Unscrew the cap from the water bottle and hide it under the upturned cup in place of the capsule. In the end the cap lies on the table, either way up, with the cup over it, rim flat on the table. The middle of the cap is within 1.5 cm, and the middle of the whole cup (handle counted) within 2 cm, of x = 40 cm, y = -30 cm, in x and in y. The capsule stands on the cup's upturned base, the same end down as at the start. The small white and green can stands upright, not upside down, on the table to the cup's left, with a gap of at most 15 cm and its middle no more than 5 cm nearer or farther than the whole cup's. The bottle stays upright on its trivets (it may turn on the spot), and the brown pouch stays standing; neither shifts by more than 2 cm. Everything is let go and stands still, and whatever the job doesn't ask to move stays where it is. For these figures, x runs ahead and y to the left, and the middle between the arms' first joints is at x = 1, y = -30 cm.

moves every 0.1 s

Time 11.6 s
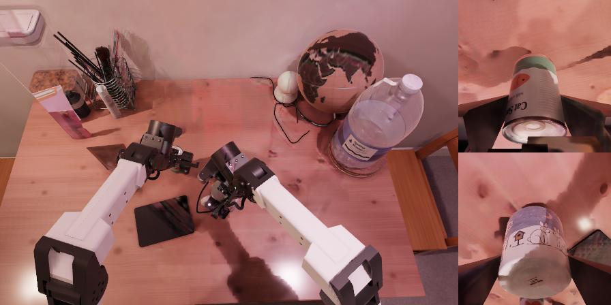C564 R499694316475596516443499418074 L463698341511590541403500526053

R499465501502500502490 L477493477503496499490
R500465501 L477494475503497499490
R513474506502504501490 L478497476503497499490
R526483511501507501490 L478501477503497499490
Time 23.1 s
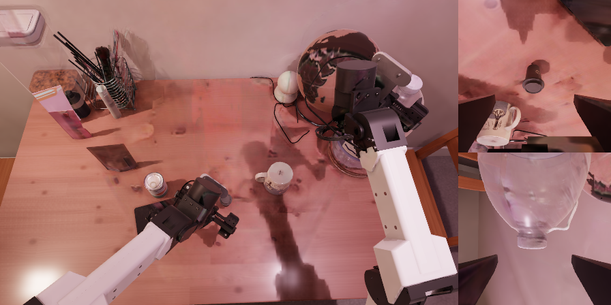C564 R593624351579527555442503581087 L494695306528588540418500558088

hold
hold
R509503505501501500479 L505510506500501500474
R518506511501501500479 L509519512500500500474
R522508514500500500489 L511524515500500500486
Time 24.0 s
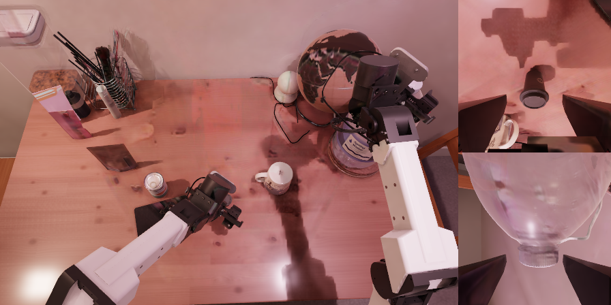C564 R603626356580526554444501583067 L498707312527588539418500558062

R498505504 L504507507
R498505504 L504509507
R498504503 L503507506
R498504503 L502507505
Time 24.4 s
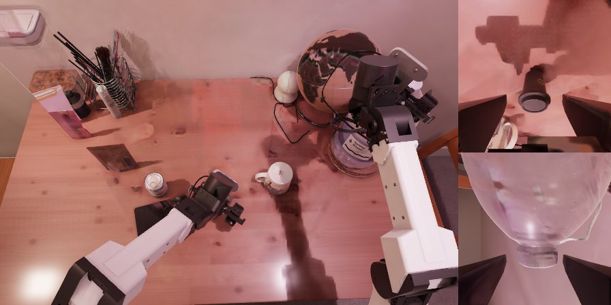C564 R603626356580526554444501583067 L500709314528588539418500558062

R498504503 L502506505
R498504503 L503506505
R498504503 L503506505
R498504503 L501504503
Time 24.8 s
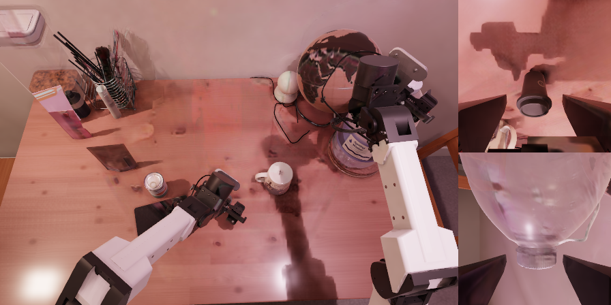C564 R603627356580527554443501582067 L501712315528588539418500558062

R499503502 L500502501
R499502501
hold
hold
hold
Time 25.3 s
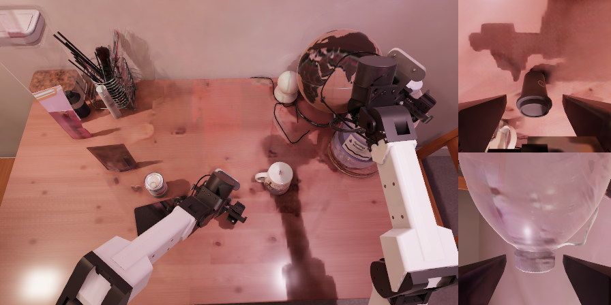C564 R603627357579527555443502582067 L501712316528588540418500558062

R499500500500500500460 L499501500500501500460
R499500500500500500460 L499501500500501500460
R500500500500500500460 L500501500500500500460
R500500500500500500460 L500500500500500500466
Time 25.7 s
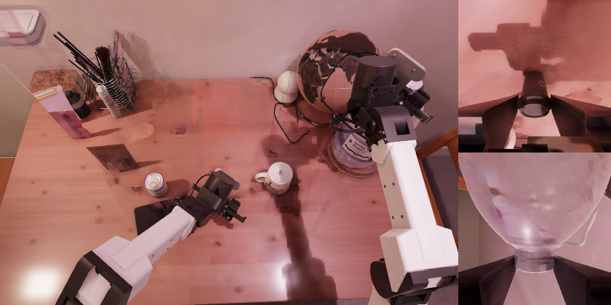C564 R603627357579527555443502582041 L501712316528587540419499558035

R500500500500500500460 L500501499500500500466
R500500500500500500460 L500501499500500500466
hold
hold
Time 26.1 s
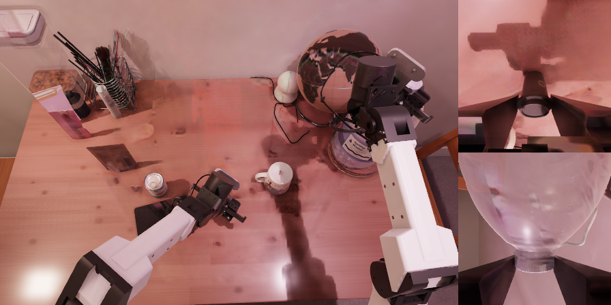C564 R603627357579527555443502582041 L501712316528587540419499558035

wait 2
R499500501500494500490
R499499501500489500490
R499500502499483500490
R499500502499479500490
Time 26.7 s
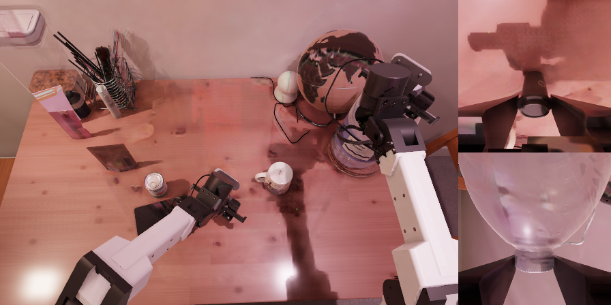C564 R602627357570527566431501572041 L501712316528587540419499558035

R498499502499477500490
R497499502499477499490
R497500502500477499490
R497500502500477500490
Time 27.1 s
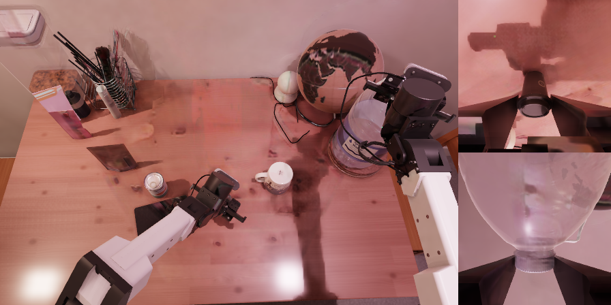C564 R602627358547527584413501549041 L501712316528587540418499558035

R497500501499477500490
R497500501499477500490
R497500500499478500490
R497500500500478499490
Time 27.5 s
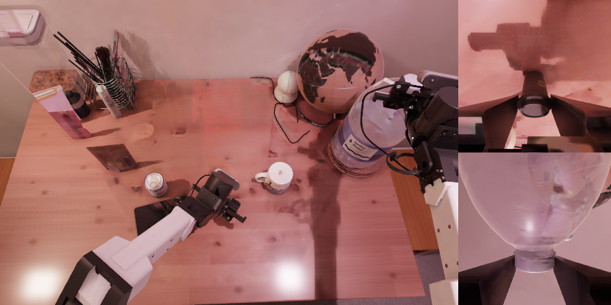C564 R601627358521528594402500522041 L501712316528587540418499558035

R497500500500477499490
R497500499500477500490
R497500499500477500490
R497500499499478500490
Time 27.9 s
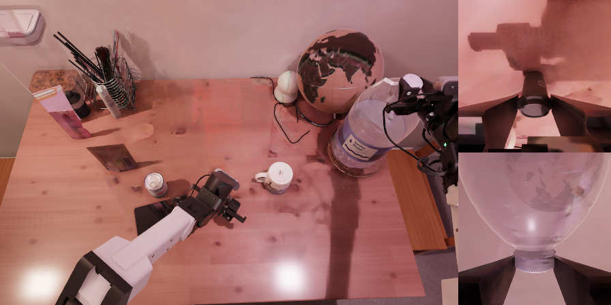C564 R600627358492527596400499493041 L501712316528587540418499558035

R497500499499478499490
R497500499500478499490
R497500498500477500490
R498500498500477500490
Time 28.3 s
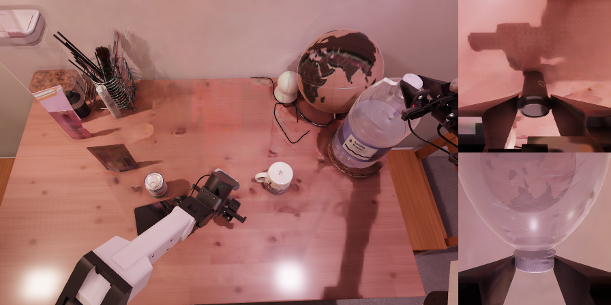C564 R600627358465527589407498464041 L501712316528587540418499558035

R498499498500478500490
R498500498500480499490
R498497497500484499490
R499493497499488500490
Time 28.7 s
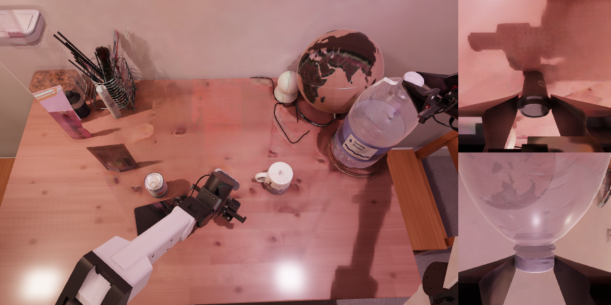C564 R599625358444526579418498443041 L501712316528587540418499558035

R500491498499494500490
R500494498
R499494498
R499493498
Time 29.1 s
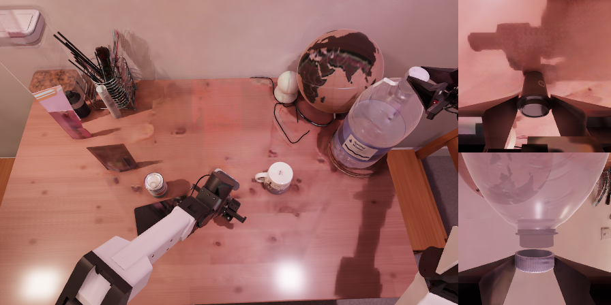C564 R599621358442527577420499440041 L501712316528587540418499558035

R500494498
R500495499
R500497499
hold
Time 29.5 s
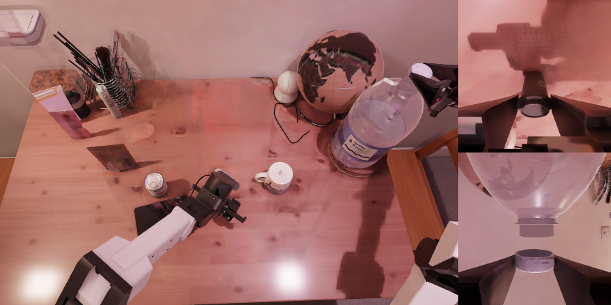C564 R599619358442526577420500440041 L501712316528587540418499558035

hold
hold
hold
R487503493499501501490 L500485500
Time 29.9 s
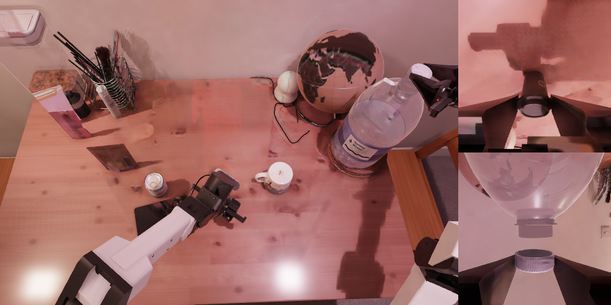C564 R599621357442528577420496441041 L500712315527588539419499558035

R475506487499502500490 L500470500
R477492489505501497490 L503471503
R474496489502500499490 L504467505502500498490
R475506488 L502464503
